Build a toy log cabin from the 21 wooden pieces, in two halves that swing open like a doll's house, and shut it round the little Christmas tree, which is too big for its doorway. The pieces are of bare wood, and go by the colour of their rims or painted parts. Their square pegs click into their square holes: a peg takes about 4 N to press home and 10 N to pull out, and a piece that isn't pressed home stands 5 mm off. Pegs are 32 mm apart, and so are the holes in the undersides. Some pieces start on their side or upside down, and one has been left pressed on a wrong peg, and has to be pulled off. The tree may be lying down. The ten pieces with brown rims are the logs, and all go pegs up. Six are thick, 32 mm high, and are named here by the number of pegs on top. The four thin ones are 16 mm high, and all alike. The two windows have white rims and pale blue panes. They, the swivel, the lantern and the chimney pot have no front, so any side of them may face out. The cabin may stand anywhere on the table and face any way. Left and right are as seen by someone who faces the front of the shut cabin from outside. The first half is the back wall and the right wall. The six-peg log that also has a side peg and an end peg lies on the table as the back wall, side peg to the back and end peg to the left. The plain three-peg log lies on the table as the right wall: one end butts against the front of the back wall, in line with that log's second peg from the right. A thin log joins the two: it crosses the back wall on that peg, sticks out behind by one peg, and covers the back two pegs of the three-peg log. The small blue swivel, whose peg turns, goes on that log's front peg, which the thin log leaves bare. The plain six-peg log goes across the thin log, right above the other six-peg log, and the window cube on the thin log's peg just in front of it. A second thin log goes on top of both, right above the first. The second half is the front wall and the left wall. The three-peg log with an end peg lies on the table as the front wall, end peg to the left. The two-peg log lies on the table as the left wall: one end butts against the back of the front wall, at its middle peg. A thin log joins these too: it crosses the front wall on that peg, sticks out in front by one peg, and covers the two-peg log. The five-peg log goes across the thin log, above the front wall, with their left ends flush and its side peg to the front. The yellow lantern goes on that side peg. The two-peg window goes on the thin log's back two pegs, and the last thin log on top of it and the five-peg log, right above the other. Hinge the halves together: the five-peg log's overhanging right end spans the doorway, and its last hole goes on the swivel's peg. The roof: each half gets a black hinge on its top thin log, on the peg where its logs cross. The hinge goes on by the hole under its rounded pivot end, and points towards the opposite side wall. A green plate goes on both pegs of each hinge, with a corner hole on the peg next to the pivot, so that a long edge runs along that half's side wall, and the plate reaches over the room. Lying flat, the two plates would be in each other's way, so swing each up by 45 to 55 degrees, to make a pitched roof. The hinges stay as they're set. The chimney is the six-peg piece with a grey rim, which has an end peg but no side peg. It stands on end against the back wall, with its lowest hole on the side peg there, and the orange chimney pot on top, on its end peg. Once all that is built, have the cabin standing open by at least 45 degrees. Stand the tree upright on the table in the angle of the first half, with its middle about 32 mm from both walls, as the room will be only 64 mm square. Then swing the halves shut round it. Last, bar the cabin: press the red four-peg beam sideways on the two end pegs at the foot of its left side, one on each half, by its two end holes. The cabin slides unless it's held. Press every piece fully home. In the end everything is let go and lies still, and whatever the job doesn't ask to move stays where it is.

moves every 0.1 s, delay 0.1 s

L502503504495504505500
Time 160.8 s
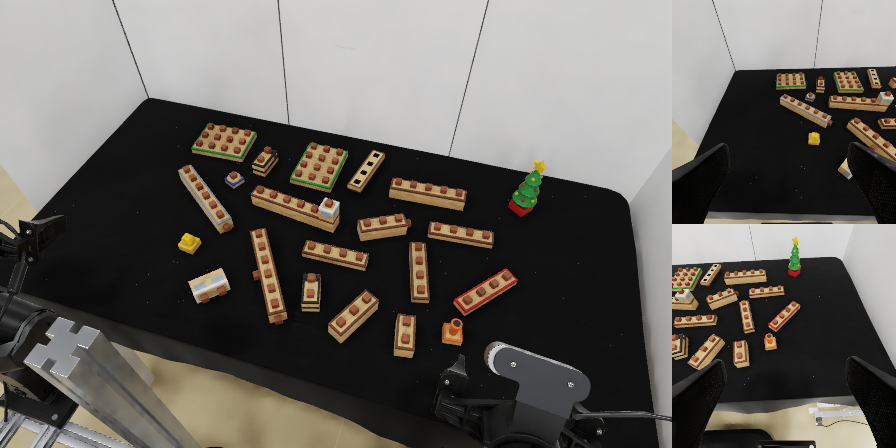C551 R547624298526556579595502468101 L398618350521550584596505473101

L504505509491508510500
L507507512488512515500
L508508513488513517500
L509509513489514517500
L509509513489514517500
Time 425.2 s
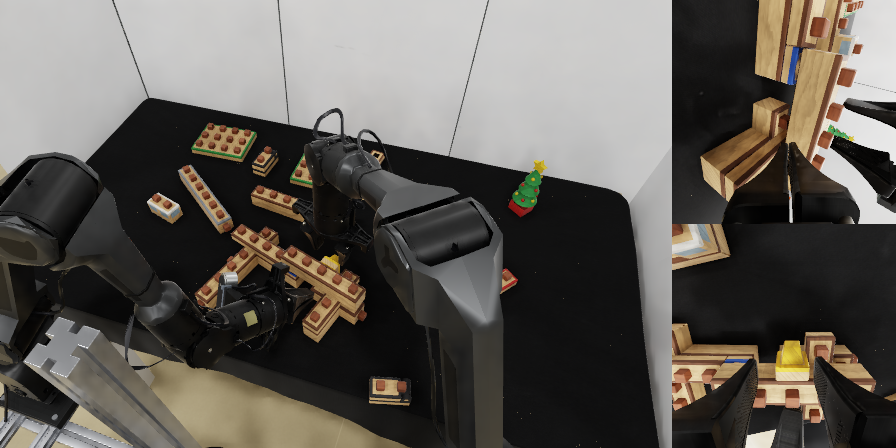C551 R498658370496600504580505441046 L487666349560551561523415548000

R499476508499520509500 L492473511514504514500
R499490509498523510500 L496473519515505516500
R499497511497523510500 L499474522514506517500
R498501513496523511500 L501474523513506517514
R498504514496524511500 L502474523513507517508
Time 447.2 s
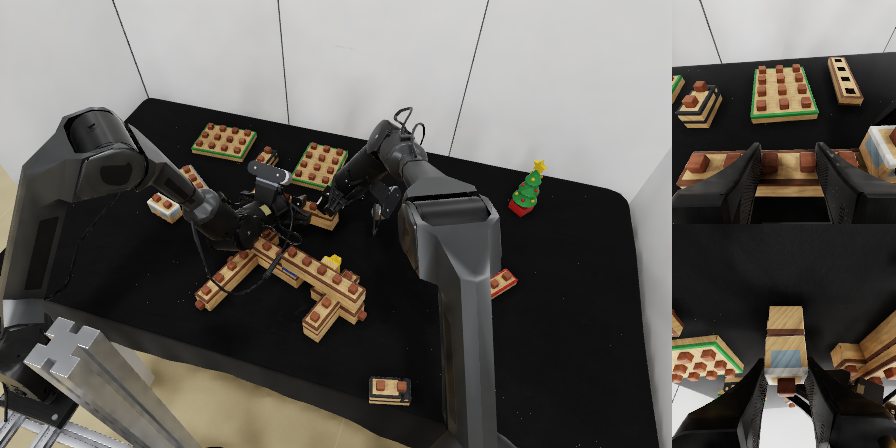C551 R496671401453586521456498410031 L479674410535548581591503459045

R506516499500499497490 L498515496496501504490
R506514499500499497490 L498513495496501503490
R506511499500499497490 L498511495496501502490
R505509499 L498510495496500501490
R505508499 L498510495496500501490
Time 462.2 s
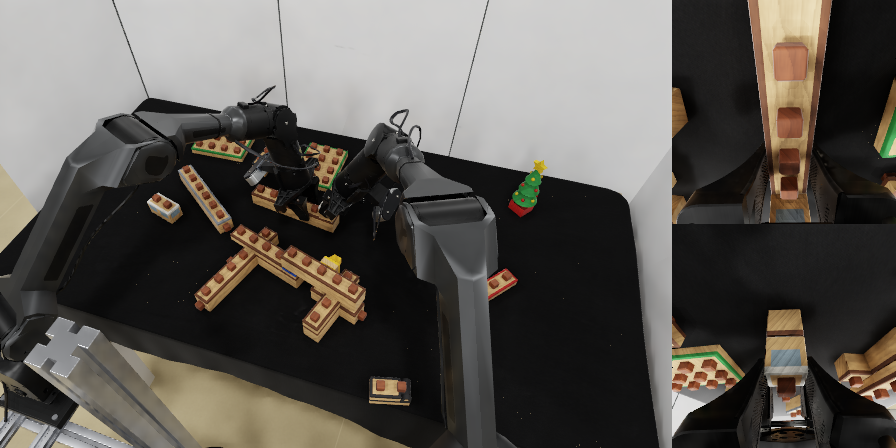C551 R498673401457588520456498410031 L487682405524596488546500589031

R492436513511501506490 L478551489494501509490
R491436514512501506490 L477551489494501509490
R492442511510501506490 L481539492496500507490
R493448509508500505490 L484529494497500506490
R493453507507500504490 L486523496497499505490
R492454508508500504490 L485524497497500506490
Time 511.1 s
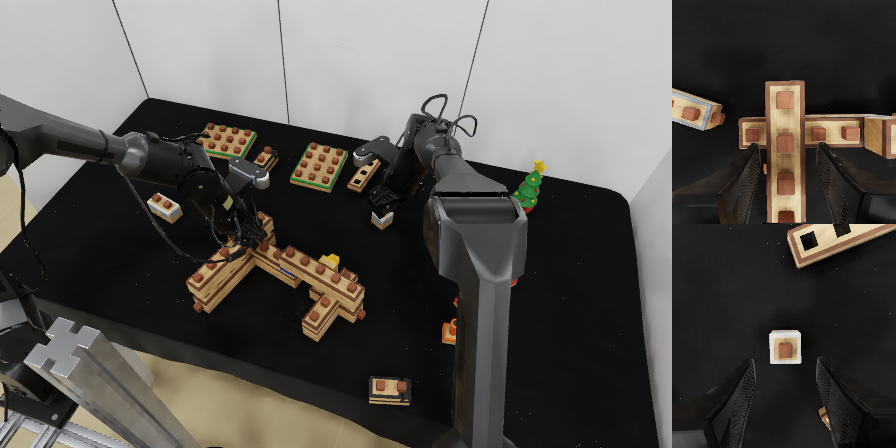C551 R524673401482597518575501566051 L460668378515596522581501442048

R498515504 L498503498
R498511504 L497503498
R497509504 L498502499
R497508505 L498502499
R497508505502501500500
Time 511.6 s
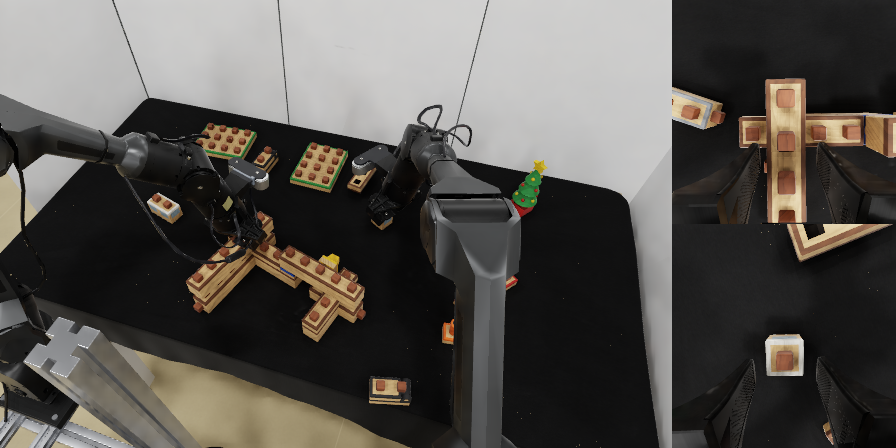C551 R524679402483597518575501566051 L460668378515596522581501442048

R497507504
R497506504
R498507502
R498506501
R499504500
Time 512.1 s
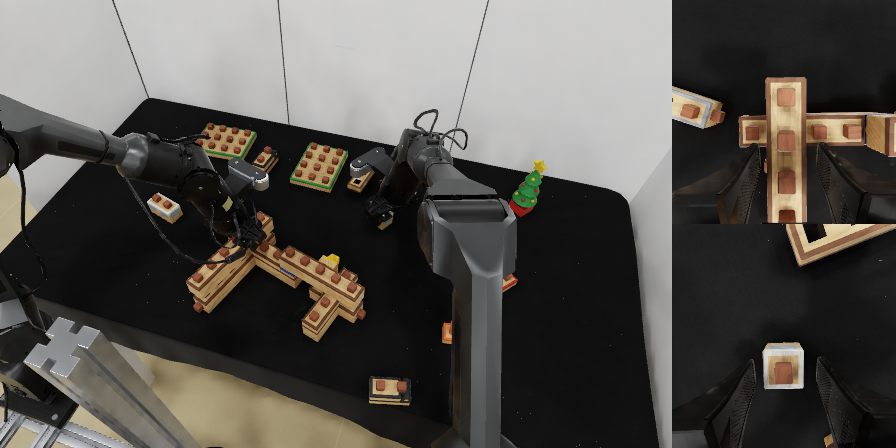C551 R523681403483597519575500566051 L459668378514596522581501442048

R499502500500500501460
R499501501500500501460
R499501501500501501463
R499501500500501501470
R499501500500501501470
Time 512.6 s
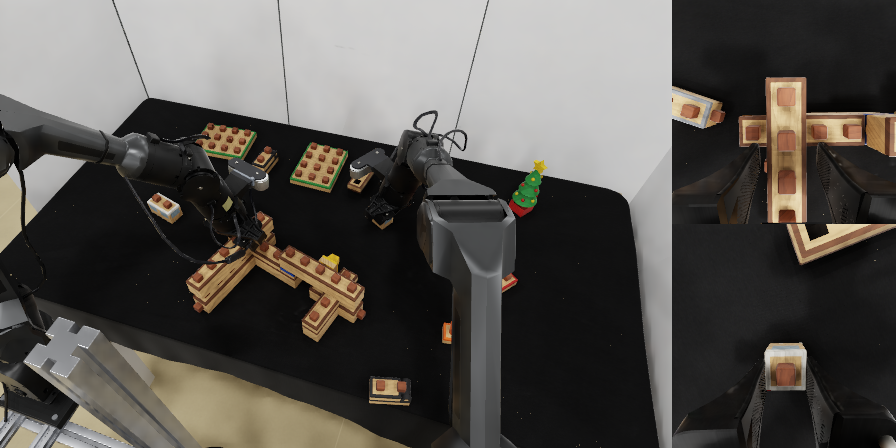C551 R523681403483597519575500566031 L459669378514596522581501442048

R499501500500501500470
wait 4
R499490501 L499490499
R499479501 L498480497
R488466497500498500490 L493463497501500499500
R477455493500496500490 L490448498502499498500
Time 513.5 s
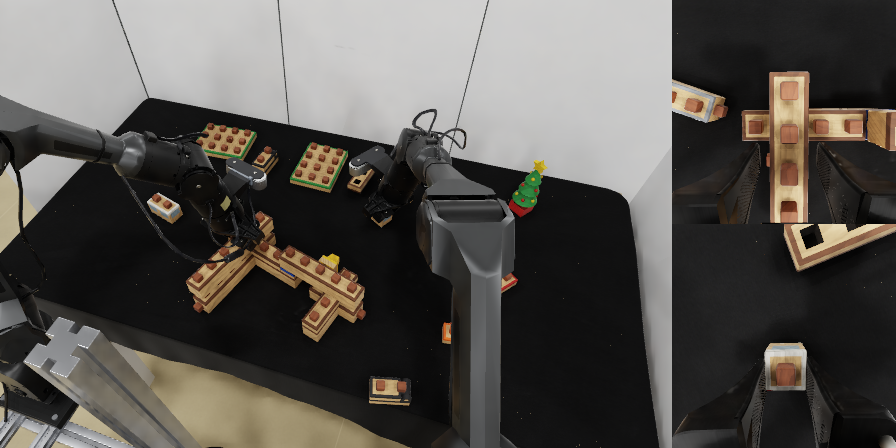C551 R521677403482596520575501566031 L457663377513597521582502443048

R467457489500495500490 L484450504504498496500
R463464487500494499490 L477458509504496494500
R463473485500494499490 L473465513505495493500
R476481488499496498490 L481477509504497495500
R477484486499496498490 L478481507504496496500
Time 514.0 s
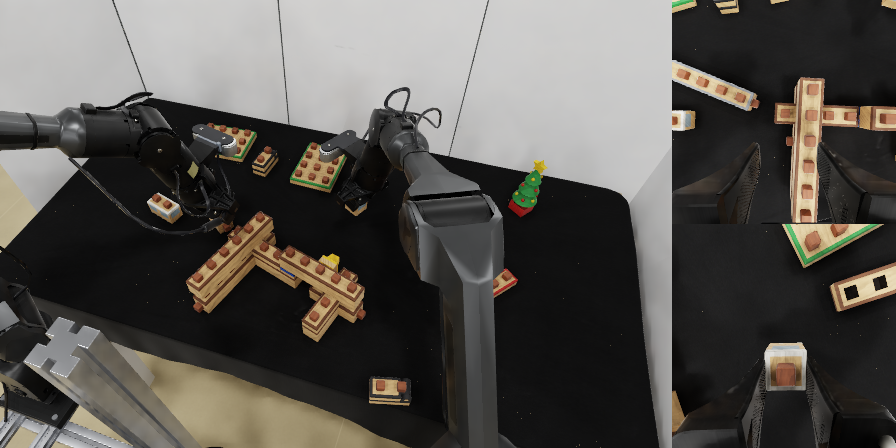C551 R505667400480596519571501571031 L448649380517595527586499449048

R474486482499496498490 L473481509505495495500
R469484480499495499490 L466479511506494494500
R476487484499496499490 L476484509505496496500
R477487483499496498490 L476484508507496496500
R475487479499495498490 L472484508508495495500
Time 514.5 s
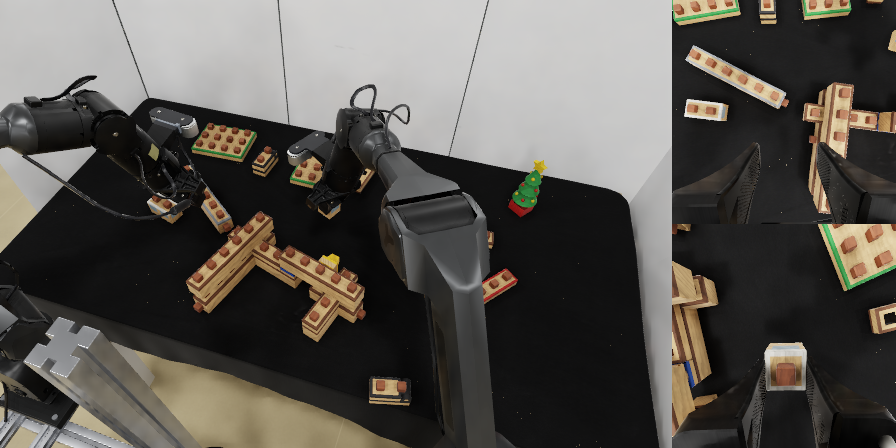C551 R493663394479596518567501574030 L435644383518593533590498456048

R471486476499495498490 L466481509510493494500
R478488481499496498490 L477484508509495495500
R479488480499496498490 L477484507510495496500
R477488477499495498490 L472484506511494496500
R474487474499495498490 L465482505513492496500
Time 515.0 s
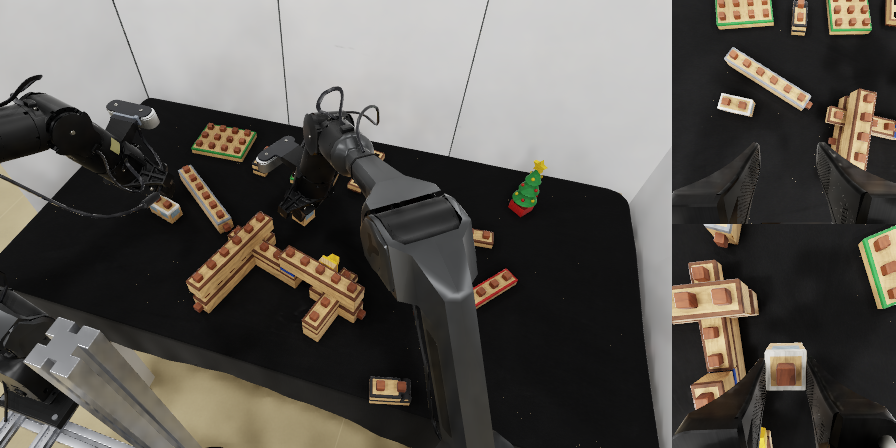C551 R480661386478596516562501578030 L422639384518588543594497467048

R480489479499496499490 L476485505511495497500
R481492478499496498490 L477485503511495498500
R482495478499496498490 L476485502512494498500
R482496479500496498490 L474486501512494499500
R482495482500496499490 L478487501511495499500
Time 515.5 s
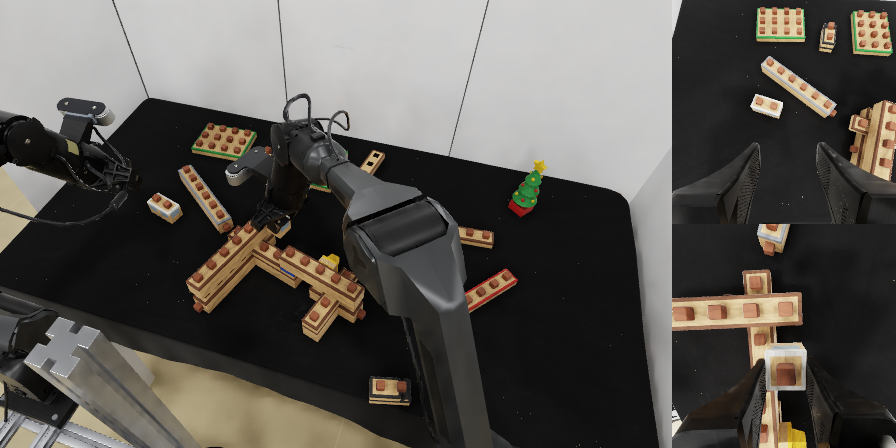C551 R470660377478597513557502582030 L410636383514583554597499476048

R489494489501497499490 L486489502509497499500
R496498496 L489489502508497500500
R500501499 L489489502508497500500
R501503501 L489490502508497500500
R501504501 L490490502508498501500
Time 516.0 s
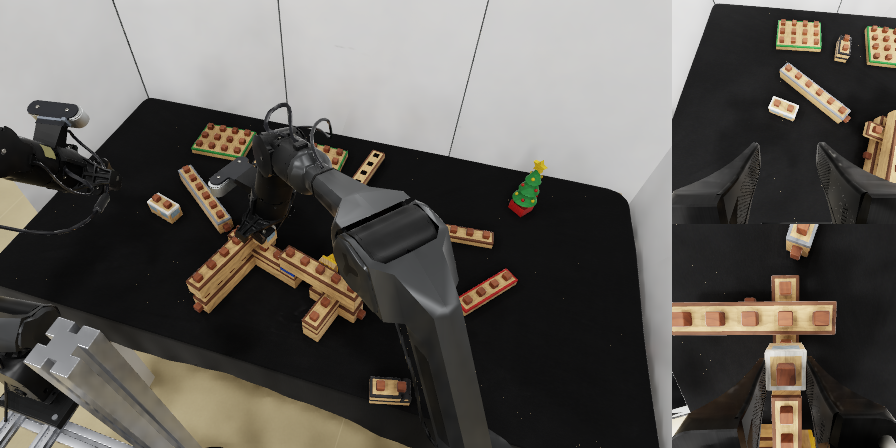C551 R467661375477597513556502583030 L405635382511580559598500481048

R501505501 L492491502508498500500
R502507500 L492491502508498500500
R502508500 L492491502507498500500
R502507500 L494490503507499501500
R502504500 L496491503506500500500
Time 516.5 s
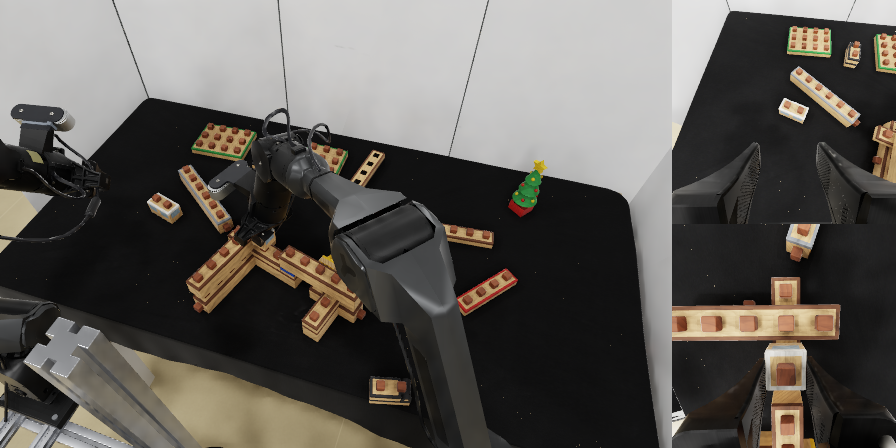C551 R466664376477596513556502583030 L401634381509577563599501485048

R503502500 L499492504505500500500
R503501500 L500492504505501500500
R504500500 L500492504505500500500
R504500500 L500492504505500501500
R504500500 L501494503504500500500
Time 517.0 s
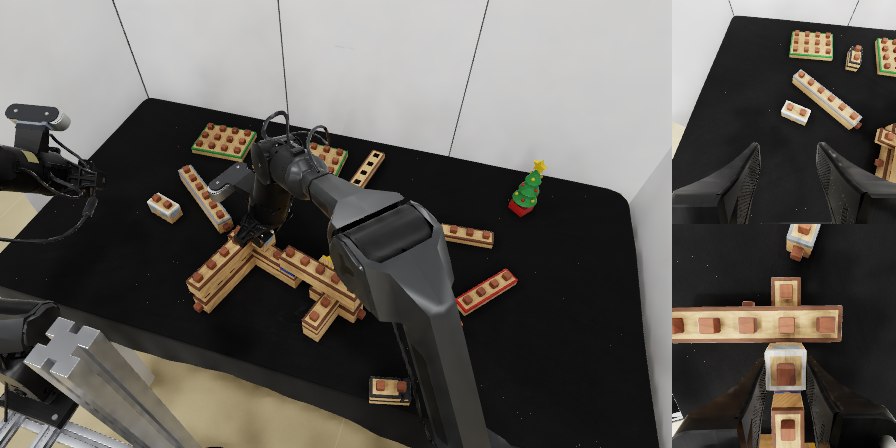C551 R466664376478597513556502583031 L401633382509575565599501485048

R503500500 L500496502
R502500499
R502499499
hold
hold
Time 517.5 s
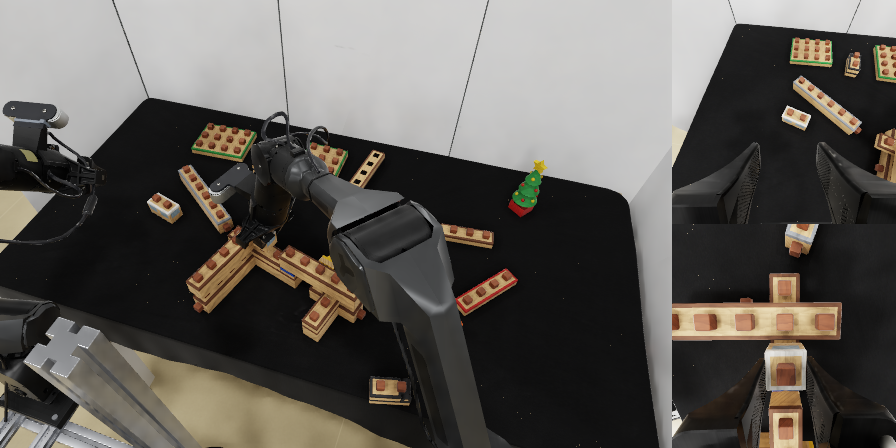C551 R467664376479597513556501583031 L401632382509574566599502485048

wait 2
R499499500
R498499500499501501490
R497500501
R496501501
R496502502
R496503502
R496503502
R496502502
R496501502
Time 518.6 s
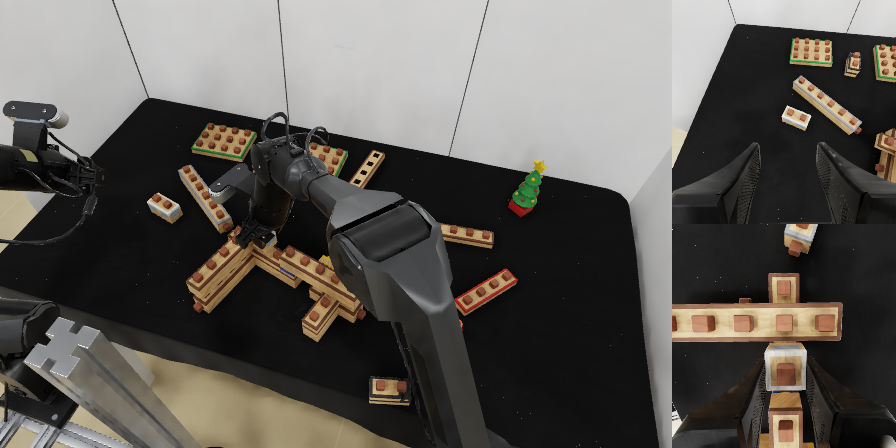C551 R467665376479597513556501583031 L401632382509574566599502485048

R497501501
R497501501
R497501501
R498501500
R498501499
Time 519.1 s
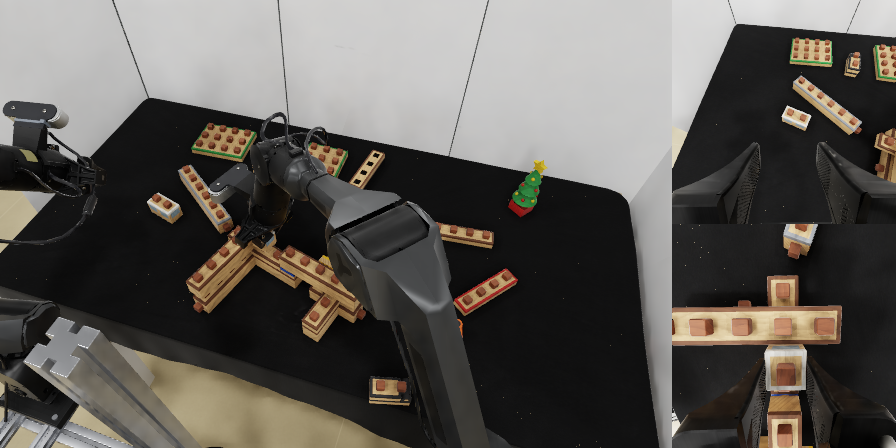C551 R466666376479597513556501583031 L401632382509574566599502485048

R499502499
R499502499
R500503499
R500503500
R500503500
R500504500
R500503500
R500503500
R500502500
R500502500
R500502500
hold
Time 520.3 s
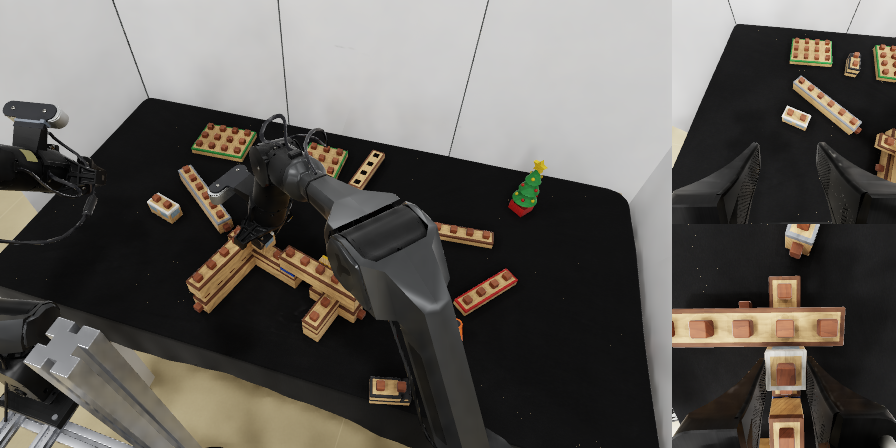C551 R466666376478597513556502583031 L401632382509574567599502485048

hold
hold
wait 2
R500501500501500501490
R500502500
R502508498499500500490
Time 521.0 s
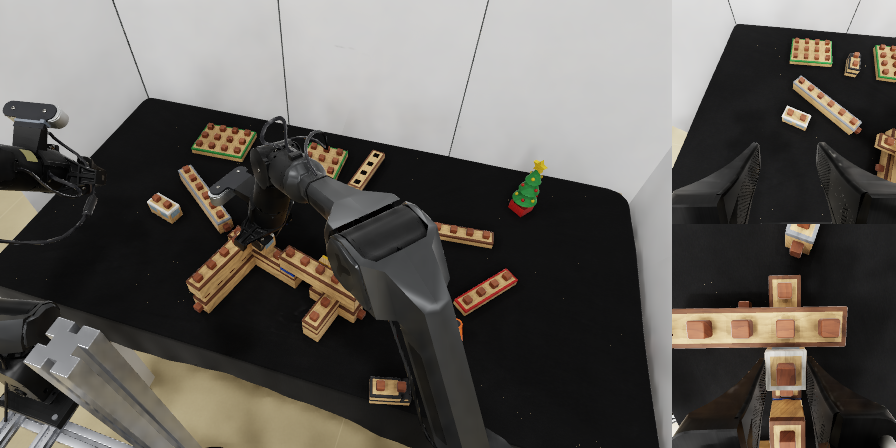C551 R466668376478597513557502582031 L401632382509574567599502485048

R504513494497499498490
R508524489494499495490
R512535483491498493490
R515542479489498491490
R518547474486498490490
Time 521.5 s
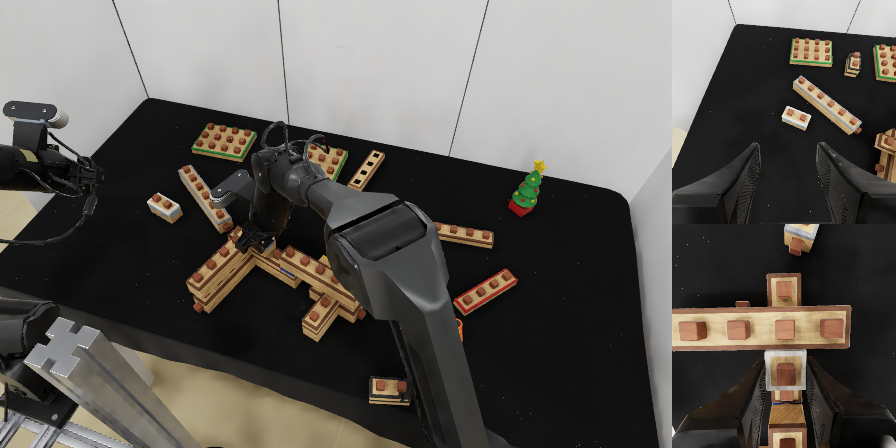C551 R466669376478597514557501582031 L401632382509574567599502485048

R517544476487498491490
R516542477488498491490
R516542477488498491490
R516542477488498491490
R510525486492499495490
R504509495497499498490
R501500500500500500490
R499494502502500501490
R500495501
R500496500
R500496500
R500496500
R500496500
R500496500
R500496500
R500497500
R500497500
R500497500
R500497500
R500497501
R500497501
R500498501
R500498501
R500498501
R500498501
R500498501
R500498501
R500498501
R500498501
R500498501
R500498501
R500498501
R500498501
R500499501500500501517
R500499501500500500517
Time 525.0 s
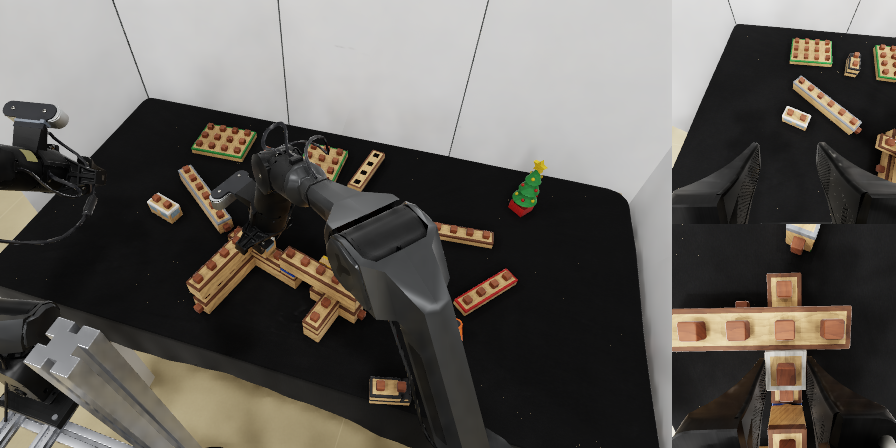C551 R466668376477596514556501583039 L401632382509574567599502485048

R499499501500500500514
R500505498
R502511496
R502511496
R502511497
R504499496
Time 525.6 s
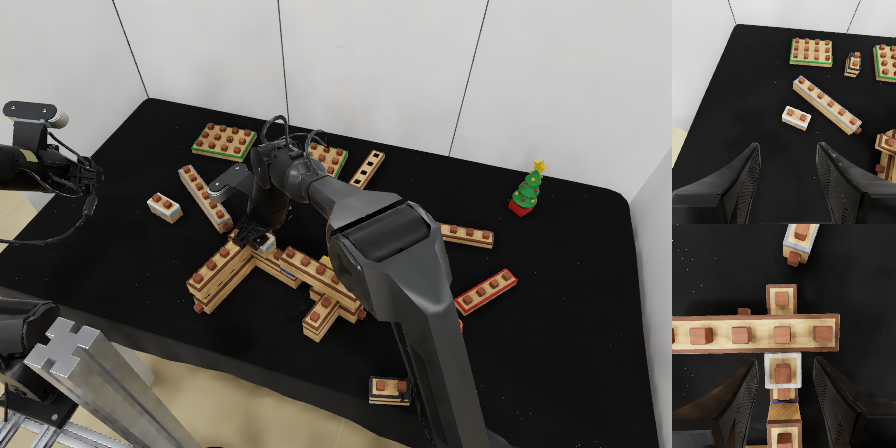C551 R465666377477596515556501583046 L401632382509574567599502485048

R506486495
R516469498499502500500
R525455503501505501500
R534461512502510501500
R538473518502513501500
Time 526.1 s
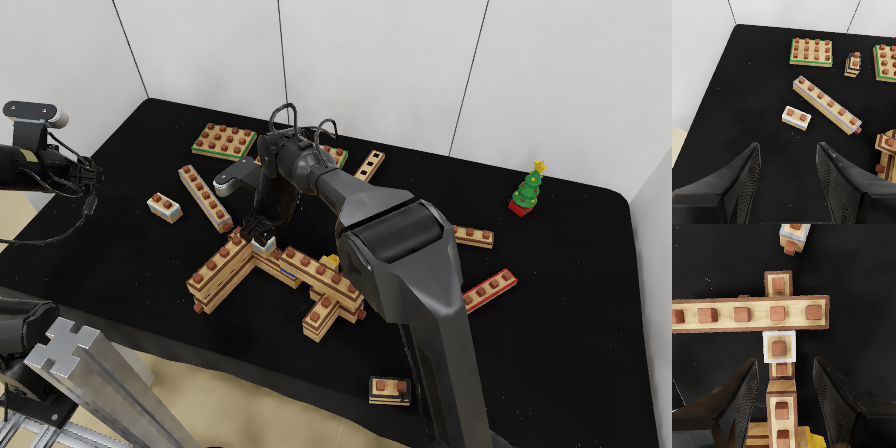C551 R472658376478597513559502580046 L401632382509574567599502485048

R540484520501514500500
R529490515501510500500
R529492515502510500500
R533493517502512500500
R539495518502514500500
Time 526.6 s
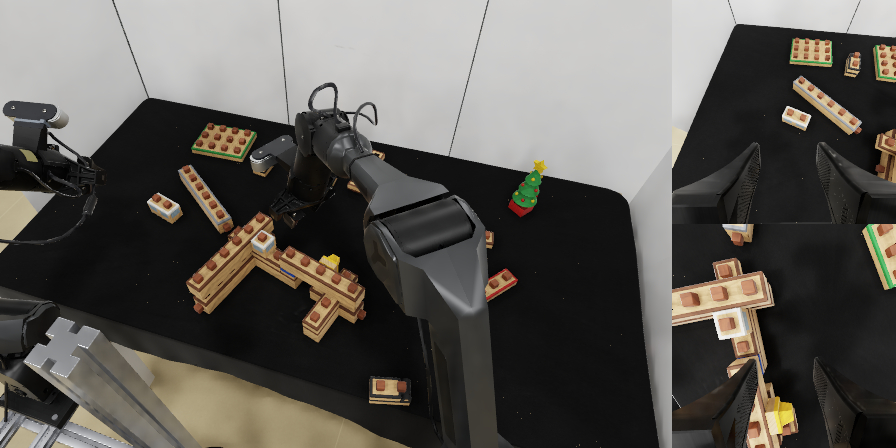C551 R487655383481597517573503568046 L401632382509574567599502485048

R531496513501511500500
R532497512502511500493
R535498513502512500493
R540499514502513500500
R532498513503511500500
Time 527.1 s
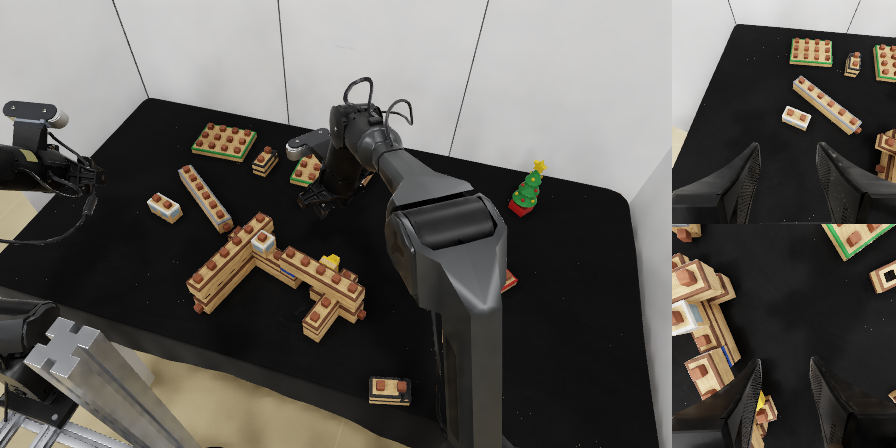C551 R499656387484597518582504557040 L401632382509574567599502485048

R532498512503511499493
R535499512503512499494
R541499513503514500500
R533498511503511500500
R534498509503511500493
